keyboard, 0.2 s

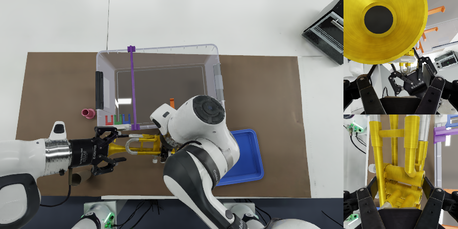R -37 623 -34, -33 90 -26, -6 26 96, 77. L -149 549 -39, 71 70 5, 11 -19 98, 76. Camera 891, 1 99 13, 100 -1 0

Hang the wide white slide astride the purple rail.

R> x41 L> x1
